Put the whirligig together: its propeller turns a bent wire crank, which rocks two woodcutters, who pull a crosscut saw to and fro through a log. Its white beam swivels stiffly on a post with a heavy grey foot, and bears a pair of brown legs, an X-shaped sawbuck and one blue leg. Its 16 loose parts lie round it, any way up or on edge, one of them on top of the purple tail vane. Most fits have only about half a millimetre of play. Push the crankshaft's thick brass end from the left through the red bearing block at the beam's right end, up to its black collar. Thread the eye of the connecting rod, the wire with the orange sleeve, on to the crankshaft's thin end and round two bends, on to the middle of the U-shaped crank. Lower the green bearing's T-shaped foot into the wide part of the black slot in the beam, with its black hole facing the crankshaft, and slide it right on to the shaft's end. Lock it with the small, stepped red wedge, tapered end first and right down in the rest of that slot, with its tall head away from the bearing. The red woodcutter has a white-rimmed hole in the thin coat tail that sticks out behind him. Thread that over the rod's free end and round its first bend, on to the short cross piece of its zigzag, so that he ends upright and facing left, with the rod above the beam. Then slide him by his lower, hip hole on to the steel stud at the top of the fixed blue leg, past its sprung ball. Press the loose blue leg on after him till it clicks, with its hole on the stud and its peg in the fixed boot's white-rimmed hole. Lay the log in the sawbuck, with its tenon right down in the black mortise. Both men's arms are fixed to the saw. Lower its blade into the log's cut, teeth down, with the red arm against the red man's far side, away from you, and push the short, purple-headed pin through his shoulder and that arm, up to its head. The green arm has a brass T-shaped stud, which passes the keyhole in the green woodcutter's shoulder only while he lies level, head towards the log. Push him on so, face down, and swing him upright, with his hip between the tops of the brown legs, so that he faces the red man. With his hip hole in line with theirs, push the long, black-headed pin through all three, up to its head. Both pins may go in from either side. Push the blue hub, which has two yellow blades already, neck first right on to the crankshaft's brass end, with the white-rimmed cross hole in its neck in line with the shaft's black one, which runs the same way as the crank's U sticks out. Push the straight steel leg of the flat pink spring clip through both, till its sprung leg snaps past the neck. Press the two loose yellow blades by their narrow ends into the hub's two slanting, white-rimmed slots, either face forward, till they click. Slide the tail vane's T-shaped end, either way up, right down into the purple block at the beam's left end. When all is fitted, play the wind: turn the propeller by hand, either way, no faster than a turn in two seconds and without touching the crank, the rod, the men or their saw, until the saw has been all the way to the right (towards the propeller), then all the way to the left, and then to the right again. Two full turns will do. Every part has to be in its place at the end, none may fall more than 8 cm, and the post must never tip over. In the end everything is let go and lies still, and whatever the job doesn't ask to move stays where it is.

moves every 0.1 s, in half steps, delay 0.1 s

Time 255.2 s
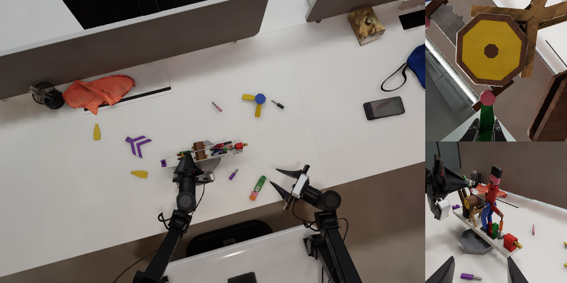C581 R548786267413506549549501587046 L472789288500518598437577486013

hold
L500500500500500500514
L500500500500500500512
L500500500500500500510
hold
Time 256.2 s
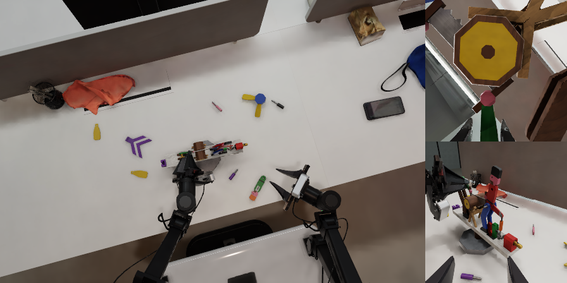C581 R548786267413506549549501587046 L472790287500518598437577486024

L500490471
L499492473
L500494479
L499498483
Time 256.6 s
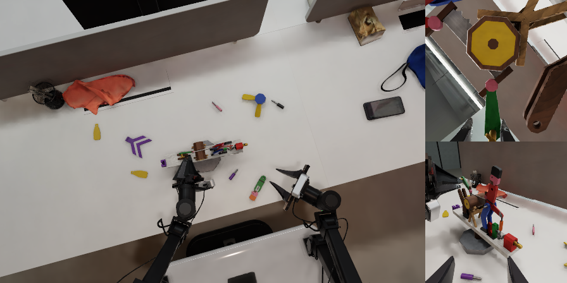C581 R548786267413506549549501587046 L473788282501517599437577487024

L496498484
L499498483
L499496483
L498498485
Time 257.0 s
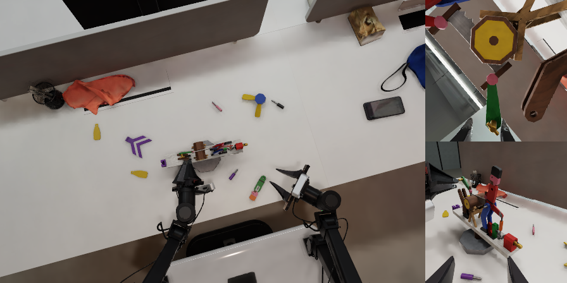C581 R548786267413506549549501587046 L473788279501517599437577487024

L496498491
L499500496
hold
hold
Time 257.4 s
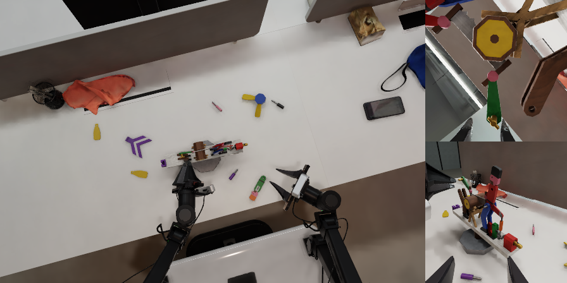C581 R548786267413506549549501587046 L473788278500517598437577487024

hold
hold
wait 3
R493506510483500501500 L491496489501502484500
R484510518465502505500 L483494480501504469500
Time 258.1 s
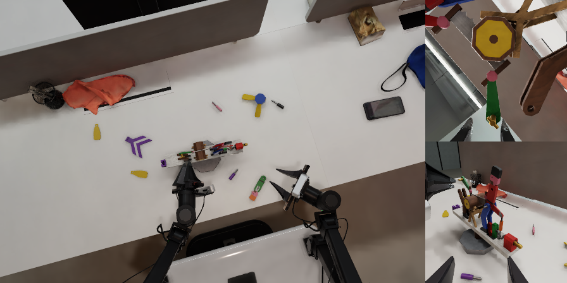C581 R547786268413507548548503587046 L472788277500518598439578486024

R473520530441508508500 L474492468501506446500
R467528536427512508500 L472494459499508431500
R463540535419516506495 L473494457498510420500
R463544529416518503495 L477496458496510418500
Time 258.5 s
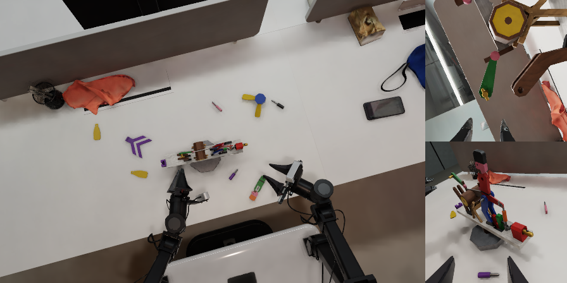C581 R541791274414523546552539576045 L466786270509515598473595488024

R461550520415520499495 L476500466495512417500
R460554516416524497500 L477500473492512419500
R462560504417526491500 L478498475490514418500
R461560497419528485500 L481496474488514418500
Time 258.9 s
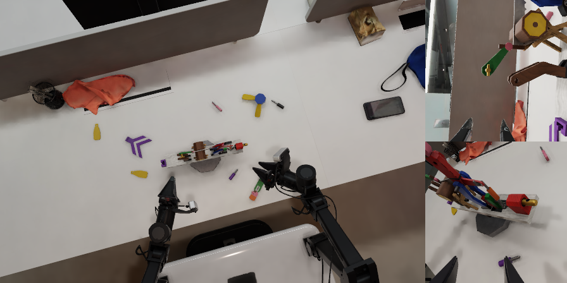C581 R533800277421547539560570539040 L460786264520512597522596484024

R464562488423532478494 L484498470484516418500
R469564479424534474494 L485498466483516420500
R476564468428538467494 L488500461479516419500
R480562461432540460500 L489502457477518421500
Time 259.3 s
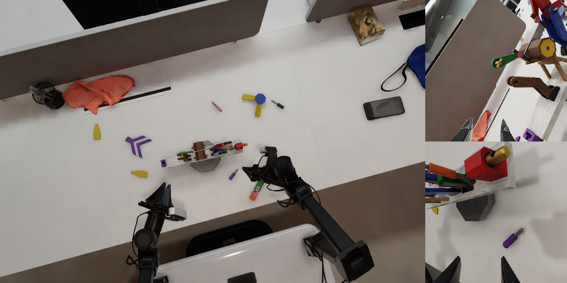C581 R525811274436574524574567493034 L456785258532508594564572472024

R488558453441542452495 L492500456477518421500
R496556447446544447500 L495502453473520421500
R504548443457546440500 L497500451473520426500
R511540441463548433500 L500500450472520430500
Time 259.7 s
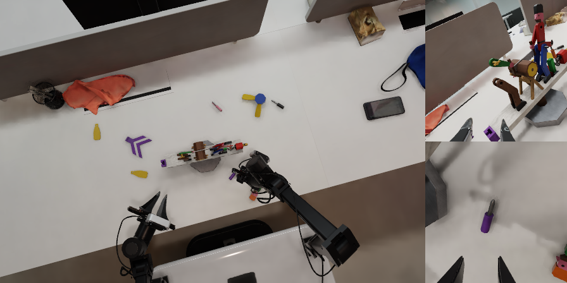C581 R522821265467594507584532456029 L454785249543504590586529458024

R502522463477538441500 L501502459476516445500
R496512486487530451500 L502500470481514459500
R485502515496518470500 L502500484490508478500
R480500527499510483500 L504500493496504491500
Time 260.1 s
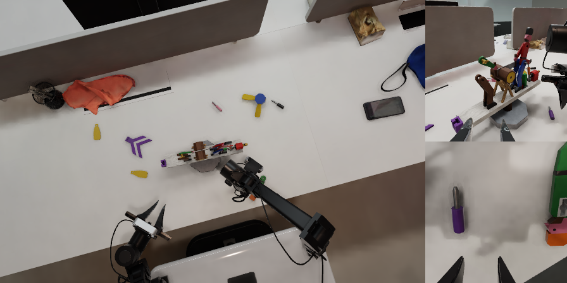C581 R518825262496600500579503439029 L454785243550502586587499450024

R480500534498504491500
R481500530500502494500
R496500515
R503498503
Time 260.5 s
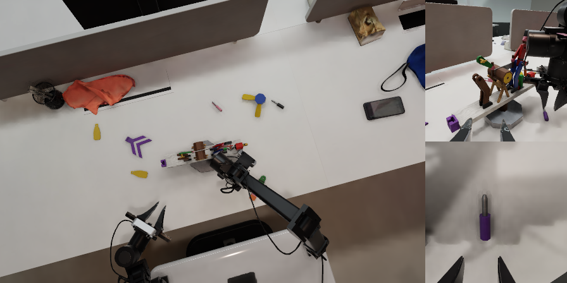C581 R512825268498600500578502437029 L455785243550501586586498450024

R509498498
R508498500
R508498500
R508498500
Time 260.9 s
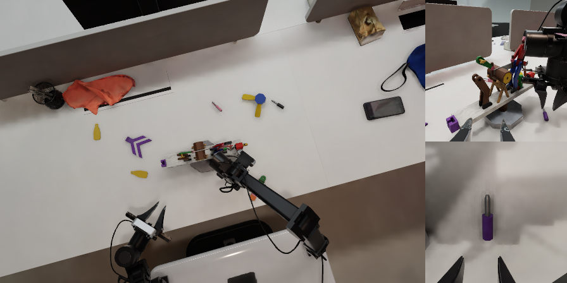C581 R513825268498600500578501437029 L455785243551501586586498449024

R506498500
hold
hold
hold
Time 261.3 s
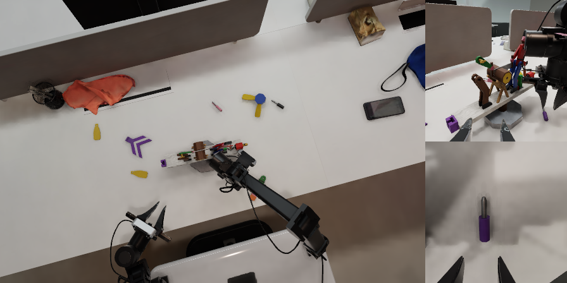C581 R514825268500600500578500437029 L455785243551501586586498449024

hold
R500514500
R500528500
R499532502
R498530501
